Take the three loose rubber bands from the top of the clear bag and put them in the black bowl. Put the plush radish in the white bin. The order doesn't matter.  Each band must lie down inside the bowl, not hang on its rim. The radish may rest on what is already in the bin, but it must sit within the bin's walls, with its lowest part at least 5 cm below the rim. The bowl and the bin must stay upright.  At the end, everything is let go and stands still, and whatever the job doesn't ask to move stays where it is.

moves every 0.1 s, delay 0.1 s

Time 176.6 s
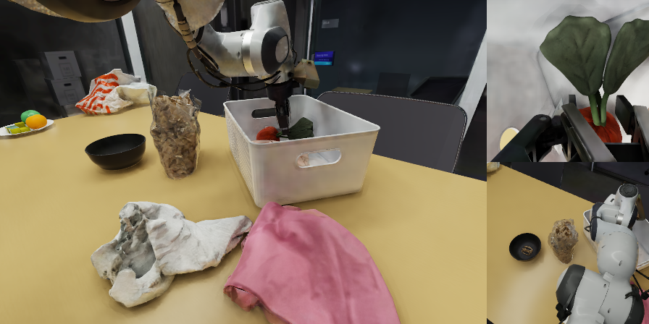C527 R532565429520595525487528405045e456479313

R478423471498500503513
R472428463498499504527
R467433458498499505517
R467444459498499505526
R469453461498498504518
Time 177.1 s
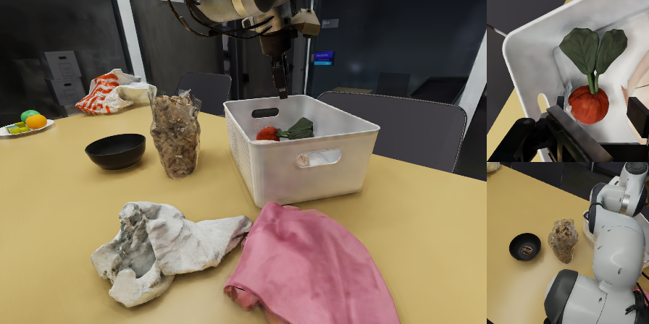C527 R528535423522594526486529405071e449465305

R474470468498498504512
R478483475498497504500
R482495482498497504500
R486502487498497504500
R488505491499497504500
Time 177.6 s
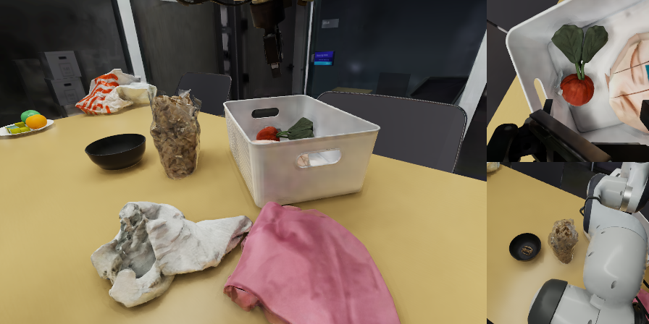C527 R523523416522594525485528405088e443456299

R489505492499497504500
R490503493499497504500
R490502493500497504500
R492500494500498503500
R494499495
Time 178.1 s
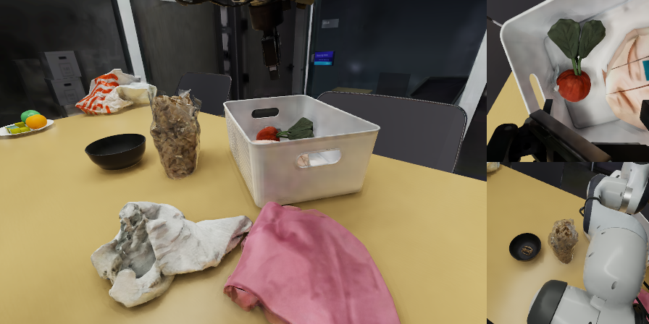C527 R521524415519595525486527405088e443456298

R496499496
R498500499
hold
hold
R502501501
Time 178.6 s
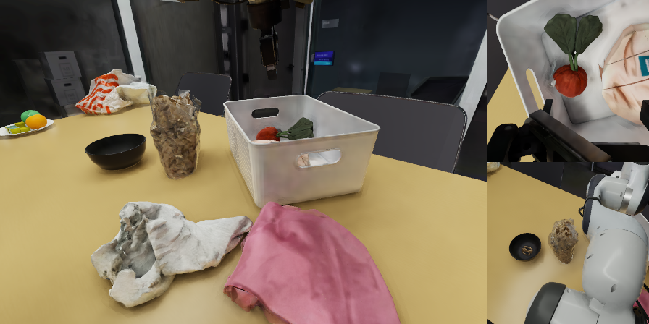C527 R520524413518595524487527405088e442454297

R502500501
R502500501
R501500502
R501500502
R501500502
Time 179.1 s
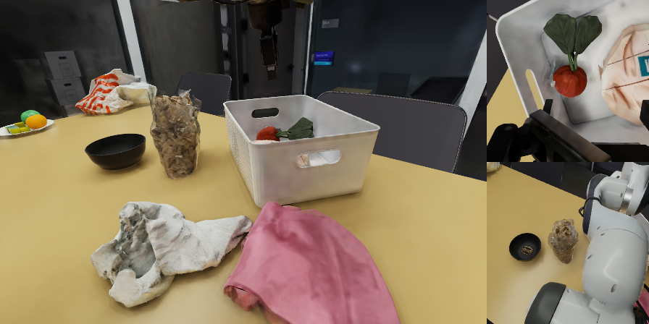C527 R520524413518595524487527405088e442454297

R501500502
R501500502
R501500502
R501500502
R501500502
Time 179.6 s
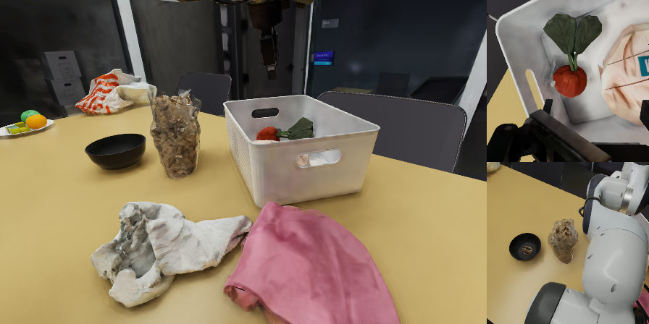C527 R520524413518595524487527405088e442454297

R501500502
R501500502
R501500502
R501500502
R501500502
R501500502
done
